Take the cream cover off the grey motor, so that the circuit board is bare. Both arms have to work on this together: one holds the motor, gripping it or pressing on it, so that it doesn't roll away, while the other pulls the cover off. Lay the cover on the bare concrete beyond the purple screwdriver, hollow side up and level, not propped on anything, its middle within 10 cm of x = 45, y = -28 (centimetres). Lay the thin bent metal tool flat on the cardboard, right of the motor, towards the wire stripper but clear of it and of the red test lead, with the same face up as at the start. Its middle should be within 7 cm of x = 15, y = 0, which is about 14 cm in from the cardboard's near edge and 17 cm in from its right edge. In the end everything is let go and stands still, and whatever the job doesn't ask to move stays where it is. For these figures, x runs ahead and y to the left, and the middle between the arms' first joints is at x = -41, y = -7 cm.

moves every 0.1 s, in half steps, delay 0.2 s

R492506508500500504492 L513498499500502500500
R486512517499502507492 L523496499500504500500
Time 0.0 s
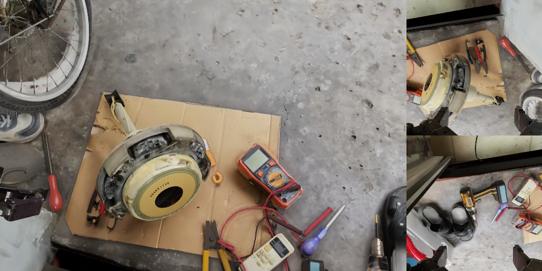C567 R589650222519586547409497541087 L423657294522589541409504541088

R480518524500502511492 L534494499500506500500
R476520530499504513490 L542492497500508500500
R473522533499504513500 L545490498500510500500
R471524534500504515500 L547490497500510500500
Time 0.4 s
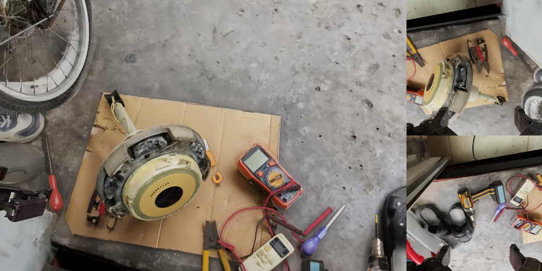C567 R588651223517587547409495541080 L425657294523589540409504542088

R471524534500504515500 L549488499500510500500
R473522533500504515500 L547490497500508500500
R473522533500504515494 L547490497500508500492
R473524533499504513494 L547490497500508500492
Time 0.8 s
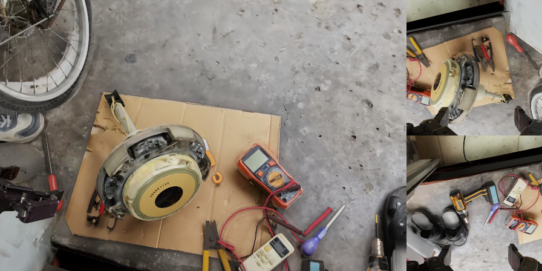C567 R585654227512588547410490543077 L431656294525589539411504546088

R471524534499504513494 L548490499500510500492
R471524534500502515490 L548490499501510502490
R469524535500502515500 L548488499501510502500
R469524535498502516500 L548488499501510502500
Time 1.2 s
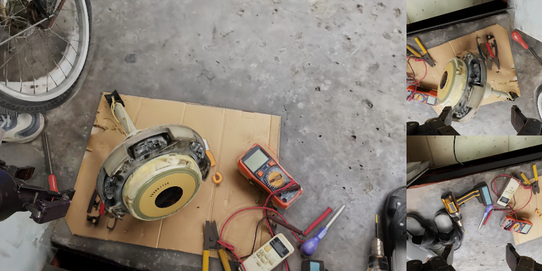C567 R582656230509588546412485544072 L436655294526589538413504548080

R471524534498504516500 L549488499502510499500
R473522533499504513500 L547490497502508499500
R473522533499504513500 L545492498500508500500
R473524533500504515500 L543494499501508502500
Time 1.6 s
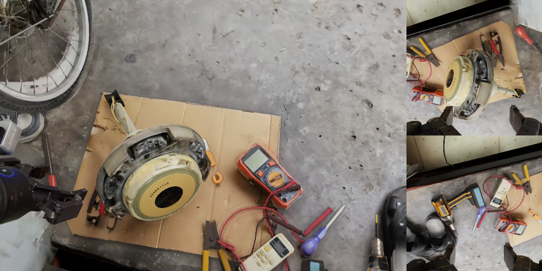C567 R578659235503589546413479546067 L442654293527589537415504553077

R471524534500504515500 L541496500501508502500
R471524534500504515500 L539496501502508504500
R471524534500504515500 L539496501500508504500
R469524535500504515500 L539498501500510504500
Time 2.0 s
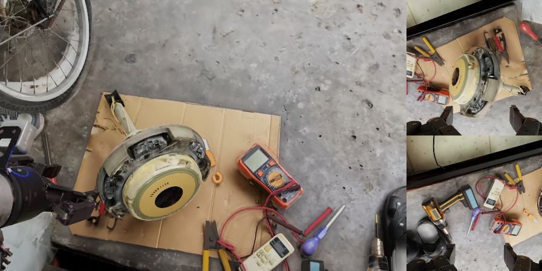C567 R575662238499589546415475547067 L447653293528589536417504555077

R469524535498504516500 L541498500500510504500
R470522532500502515500 L539498501499508503500
R472522531499502513488 L536500502500508504500
R473522533499502513488 L534502503500508504500
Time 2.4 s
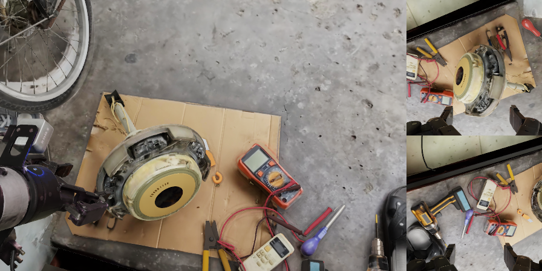C567 R571665243494589545418469549067 L452653293528589535419502558077

R471524534500504515488 L532504504501508506500
R471524534498504516490 L530506505501508506500
R471524534498504516500 L530508505501508508500
R471524534498504516500 L530508505501508508500
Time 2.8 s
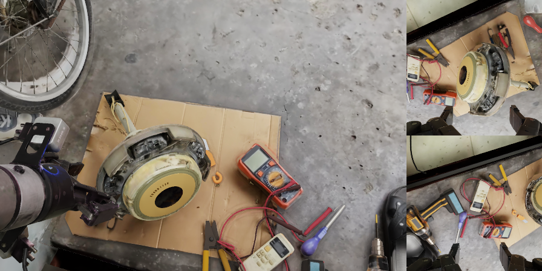C567 R568668247489588545421465550056 L456653293527590534421501561077

R469524535500504515500 L530508505501508508500
R470522532499504513500 L528506505501508508500
R470522532499504513491 L527510506499508509500
R473522533500504515491 L525512507499508509500
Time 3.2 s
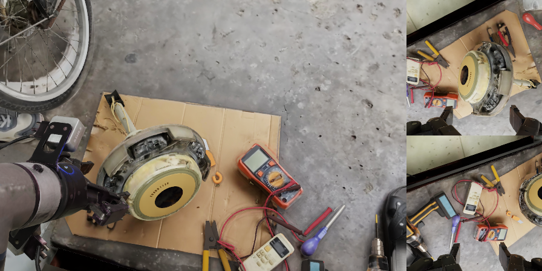C567 R565670251484588545424460551055 L460655294525591533423498564077

R471524534500504515491 L523514508500506511500
R471524534500502515490 L521516508500506511500
R471524534500502515500 L519518509501506513500
R471524534500502515500 L519518509501508513500
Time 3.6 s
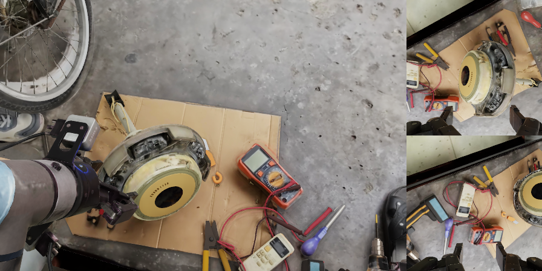C567 R561673255479587545428455553047 L463656295523592532425495566077

R471524534498504516500 L519518509501508513500
R472522531499504513500 L519516509501508513500
R472522531499504513493 L517518510501506513495
R470522532499504513493 L515520511501506513495
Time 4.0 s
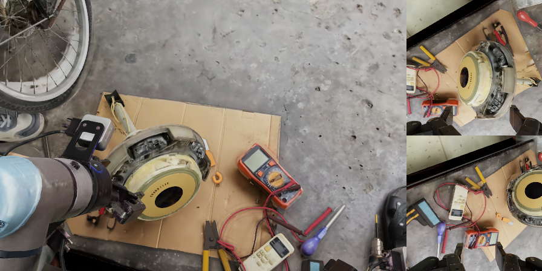C567 R558676259474585545431451553045 L465659296519593532427491568077

R471524534500504515493 L514522512500506515495
R471524534498504516490 L514524512500506515490
R471524534498504516500 L514526512500506515500
R471524534498504516500 L514526512500506515500
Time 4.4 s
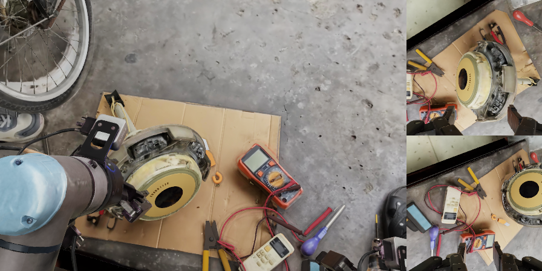C567 R555679263470584546435447555039 L467661297515594531430487570072

R469524535500504515500 L514526512500508515500
R472522531500502515500 L511524511502506514505
R472522531500502515495 L511524511502508514505
R472522531500502515495 L511524511502506514505
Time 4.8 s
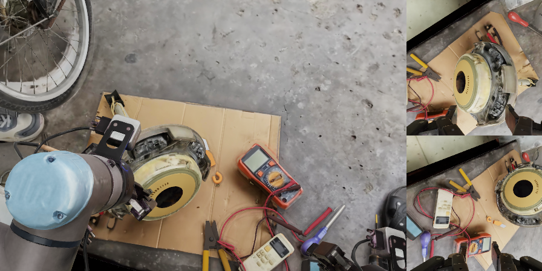C567 R551681267466582546440444556035 L468665298509595531433483572067

R471522534500504515495 L511524511500508515505
R471524534500504515490 L514526512500506515500
R469524535500504515500 L514524512500508515500
R469524535498504516500 L514524512500506515500
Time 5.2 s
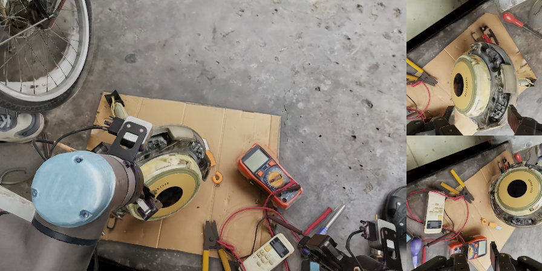C567 R549684270462580546443440557031 L469667299505595531435479573073

R471524534498504516500 L514524512500508515500
R472522531497504514505 L512524512500506515500
R472522531499502513496 L512524512502506514500
R472522531499502513500 L512524512502506514500
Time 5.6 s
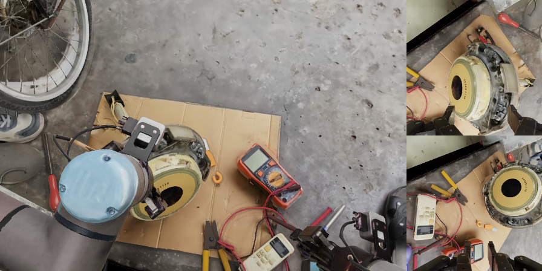C567 R545687275457577546449437558025 L471671300499595531439475575073

R471522534500502515500 L512524512502506514500
R471522534500504515492 L514524512500508515500
R471522534500504515500 L514524512500508515500
R469524535500504515500 L514526512500508515500
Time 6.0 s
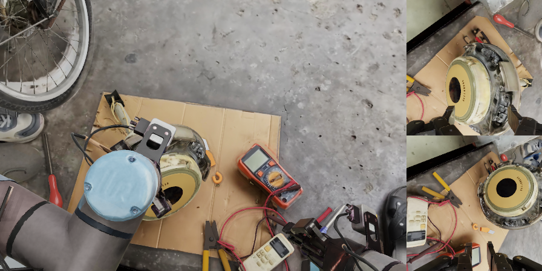C567 R542689279453575547453434559022 L472674302494595531443471577073

R469524535498504516500 L514526512500508515500
R472522531499504513500 L511524511500506515500
R472522531499504513492 L511524511500506515500
R472520531499504513492 L512524512502506514500
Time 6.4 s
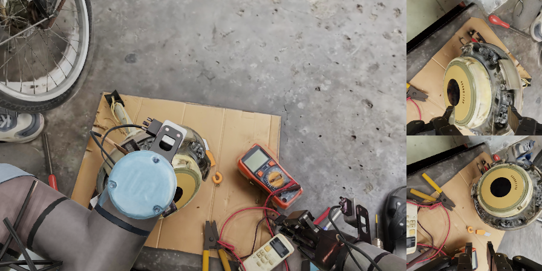C567 R538692283449572547459431560022 L474677303489594531447468579073

R471522534500504515492 L512524512502506514500
R471522534500502515490 L512526512502506514500
R470522537500502515500 L512526512500506515500
R470520537500502515500 L512526512500506515500
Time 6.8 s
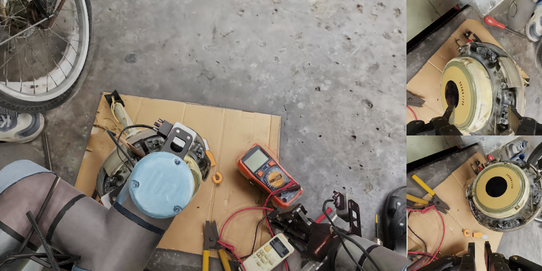C567 R535695287446569548464430561014 L475681304484593532451464580073

R470520537500504515500 L512526512500508515500
R473520533500504515500 L511524511499506513500
R473520533500504515494 L507528512500506511500
R472520531500504515494 L504532514501504508500
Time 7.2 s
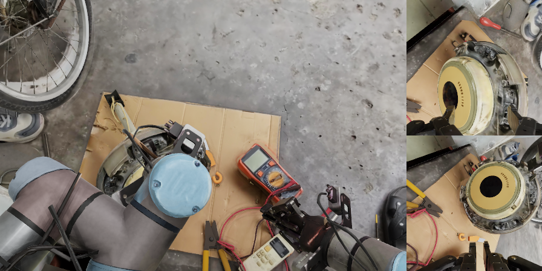C567 R532698291442566549469427561012 L476684306479592532456461581073

R471520534500504515494 L498536516501504506500
R471520534500502515490 L495540515
R469522535500502515500 L494542516
R469522535500502515500 L491542515
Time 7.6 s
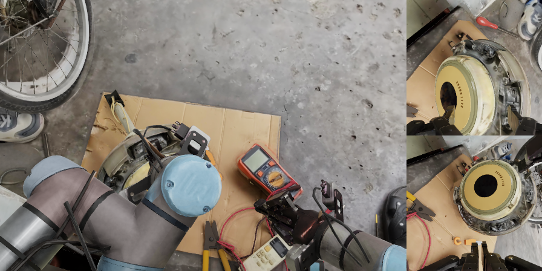C567 R528700295439562550475426562006 L477687307476591533459460582073

R469522535499504513500 L491542515499502503500
R473520533499504513500 L491540515
R472520531499504513500 L494530511
R472522531498502512500 L497520508
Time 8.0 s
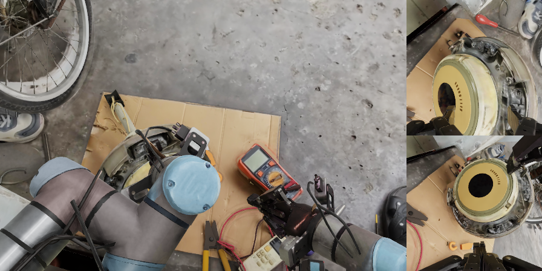C567 R525703299436558550480425563002 L476692309475591533460459582073

R469524530498502512490 L498512505
R469526530500502511498 L499506503
R469526530500502511498
R469526530500502511498
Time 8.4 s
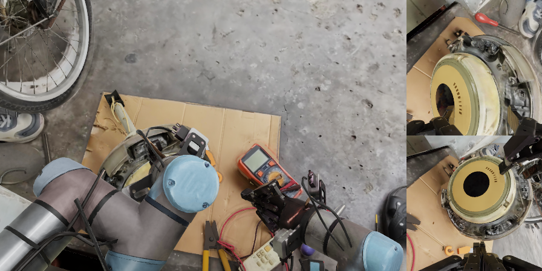C567 R522706302434556551485424563002 L475695310475591533460459582073

R469526530499502509500
R473524529499502509500
R472526527501502506500
R472526527
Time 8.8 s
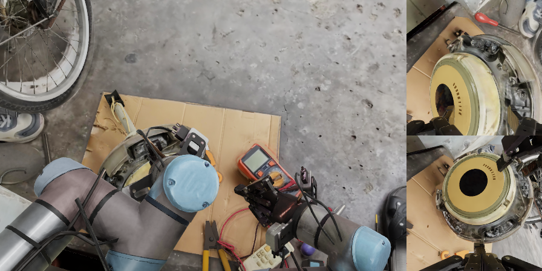C567 R518709306432553551489424564000 L475696310475591533461459582073

R472528525
R472530525500500504500
R470532526
R470532526
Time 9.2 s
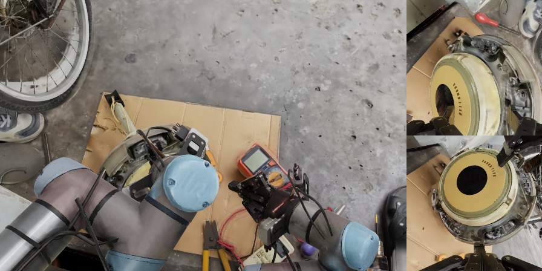C567 R515712309431551552491423564000 L475696310474591533461459582073

R469532524
R473530523
R474528522
R476526519
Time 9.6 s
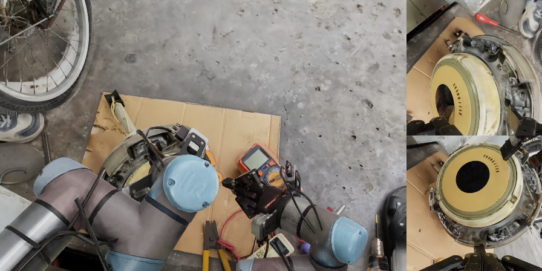C567 R512716312431550551492423564000 L475695310475591533461459582073

R477526518
R478524516
R480522515
R482520514
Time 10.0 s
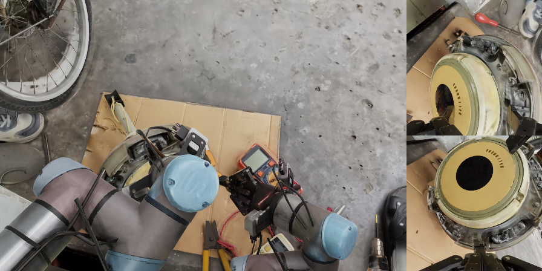C567 R509720314431550551492423564000 L475695310475591533460459582073

R483516512
R485516511
R487514510
R489512509
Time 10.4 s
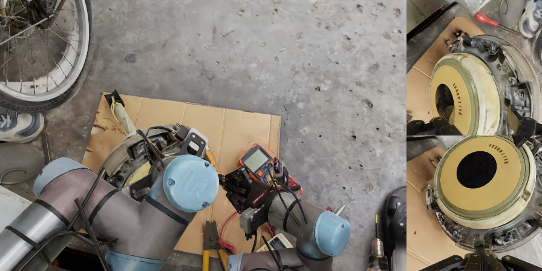C567 R507722316431550551492423564000 L475695310475591533460459582073

R491510508
R491510508
R492508508
R492508506
